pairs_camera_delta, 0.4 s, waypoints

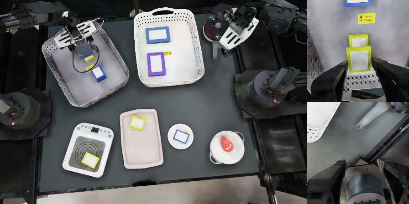R 279 -189 770, 2 29 96, 72 -67 19, 52. L -287 -227 866, 0 28 96, -85 50 -14, 40. Camera 833, -1 -28 -96

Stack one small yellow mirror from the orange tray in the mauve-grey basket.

R: position x=+1 y=-1 z=+0 rotation rx=+0.0 ry=+0.1 rz=+0.0 grip=+1 | L: position x=-2 y=+2 z=+5 rotation rx=-0.9 ry=-0.2 rz=+0.7 grip=-6
